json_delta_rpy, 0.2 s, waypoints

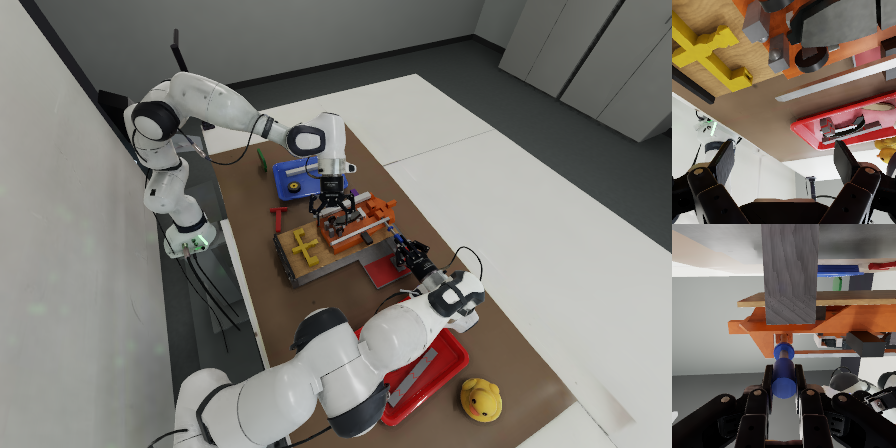R 689 -122 136, -5 100 1, -100 -5 1, 21. L 470 -24 227, -26 -57 -78, 91 -41 0, 87. Camera 245 -528 951, 26 55 -79, 90 -43 0

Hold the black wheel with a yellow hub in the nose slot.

{"right": {"position": {"x": 0.1, "y": 0.0, "z": 0.1}, "rotation": {"roll": 0.0, "pitch": 0.1, "yaw": -0.1}, "grip": 0.00}, "left": {"position": {"x": -10.5, "y": 56.2, "z": -0.9}, "rotation": {"roll": 1.7, "pitch": 1.4, "yaw": -4.9}, "grip": 1.00}}
